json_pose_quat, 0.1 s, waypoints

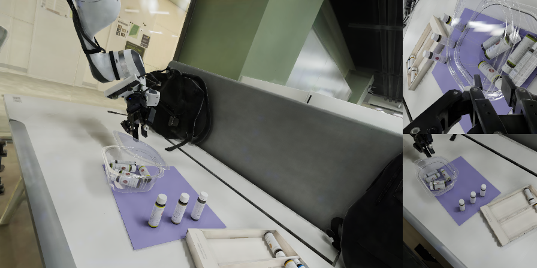R 513 231 107, -22 -83 -52, -38 56 -74, 30. Camera 127 -320 345, 76 61 -24, 65 -68 34
{"arm": {"position": [0.513, 0.231, 0.107], "rotation": [0.189, 0.119, -0.863, 0.452], "gripper": 0.030}}

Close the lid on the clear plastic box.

{"arm": {"position": [0.522, 0.252, 0.114], "rotation": [0.180, 0.116, -0.863, 0.457]}}
